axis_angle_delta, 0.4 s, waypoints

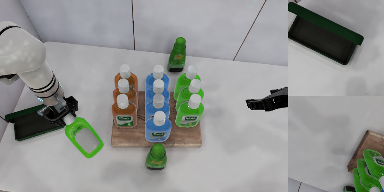R 349 -193 316, 43 19 -88, -41 91 -1, 56. L 365 287 130, 1 2 -100, 74 -67 0, 31. Camera 102 55 764, 48 2 -88, 4 -100 0

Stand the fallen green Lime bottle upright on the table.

right position: 0.0 0.0 0.0; gripper: 5.6
left position: -3.8 -1.8 2.1; rotation: 0.62 -0.43 0.66 22.1; gripper: 2.5
